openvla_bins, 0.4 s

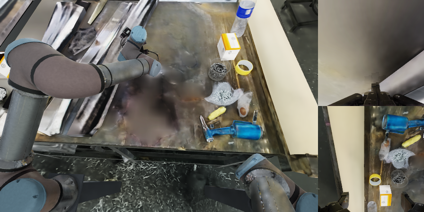R 516 -111 403, 6 -6 100, -100 -2 6, 88. L -156 -398 1008, -20 -20 96, -94 30 -13, 0. Camera 760, -2 -44 -90

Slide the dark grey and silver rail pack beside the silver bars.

128 128 128 128 128 128 255 126 128 128 127 129 131 1
